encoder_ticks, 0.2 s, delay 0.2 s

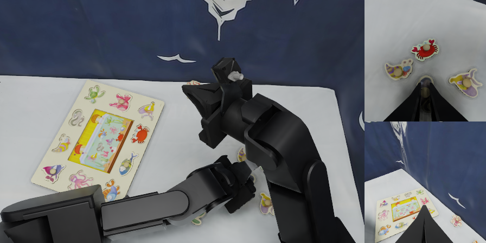R joints -18 9 16 -124 -37 15 64, 398 -22 289, 62 74 -26, 76 -65 0, 0. L joints 31 -7 -77 93 30 20 -49, 340 -157 30, 39 -59 -71, -84 -54 -1, 12. Camera 96 -21 747, 47 1 -88, 3 -100 0
1843,2153,2228,642,1628,2220,2777,0,2400,1965,1176,3110,2385,2272,1491,12

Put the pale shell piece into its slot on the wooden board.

1843,2153,2228,642,1628,2220,2777,0,2365,1922,1225,3200,2334,2341,1449,0
